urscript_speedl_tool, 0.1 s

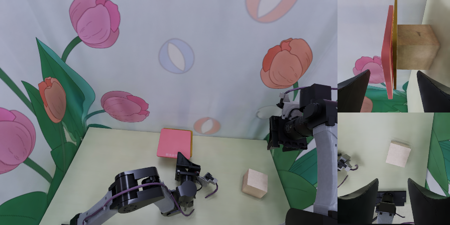R 383 511 345, 4 90 43, 99 1 -12, 49. L 62 728 420, 11 1 99, -1 100 0, 78. Camera 815, 1 71 71, 100 -1 0

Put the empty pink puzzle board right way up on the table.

speedl(in_tool([0.000, 0.000, 0.000, 0.00, 0.00, 0.00]), a=5) # right
rq_move(109) # right
speedl(in_tool([0.003, 0.000, 0.002, 0.00, 0.00, 0.00]), a=5) # left
rq_move(26) # left
